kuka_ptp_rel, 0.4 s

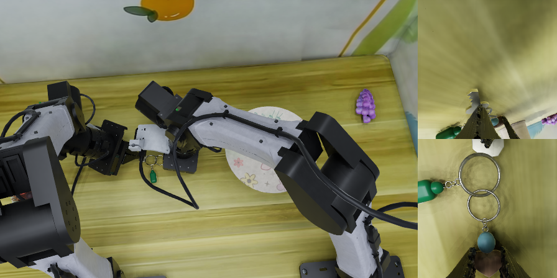R joints 48 120 85 -47 -5 -31, 270 94 14, 3 17 -99, 98 -19 0, 21. L joints 11 104 56 -47 36 -48, 285 182 16, 3 -59 -81, 86 -40 33, 0. Camera -10 52 834, 36 -3 -93, -8 -100 0

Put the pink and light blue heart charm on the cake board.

R: PTP_REL {A1 -1.28, A2 -3.44, A3 -2.45, A4 -0.85, A5 -0.29, A6 -1.47}
R: GRIP(11.4)
L: PTP_REL {A1 0.02, A2 -0.15, A3 -0.19, A4 0.23, A5 0.06, A6 -0.32}
